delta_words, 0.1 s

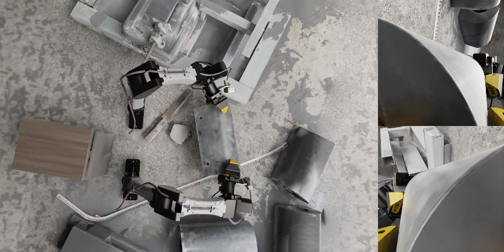R 181 1043 -67, 15 34 93, -17 93 -32, 67. L 145 1040 178, 47 38 -80, 27 -92 -27, 62. Camera 1188, 0 100 10, 100 0 0

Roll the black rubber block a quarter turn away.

R left 2 up 10 away 4 tipnear 1 ccw 1 tipright 2 close 10 L left 2 up 12 near 4 tipaway 6 cw 1 tipright 5 close 12
